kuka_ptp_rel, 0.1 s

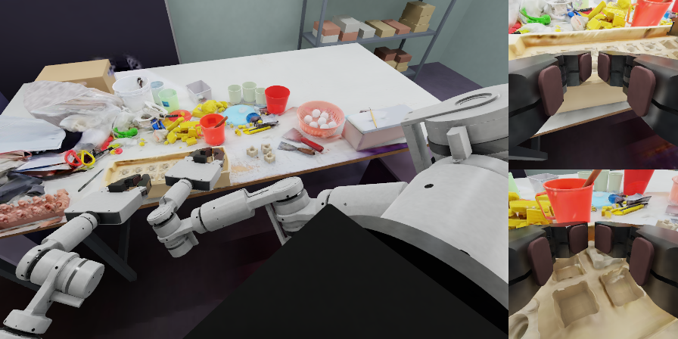R joints 140 -102 4 40 -9 -100 -63, 708 -407 85, 57 -73 -37, -80 -60 -4, 14. L joints -115 -98 146 -74 2 35 -23, 750 -120 103, 63 -62 -47, -70 -72 1, 22. Torso joints 328. Base. Head -42 48. Camera 45 -42 785, 50 -45 -74, -67 -74 -1

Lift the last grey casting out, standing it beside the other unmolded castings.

R: PTP_REL {A1 0.07, A2 0.09, A3 0.09, A4 0.30, A5 0.00, A6 -0.21, A7 -0.11}
R: GRIP(12.9)
L: GRIP(21.5)
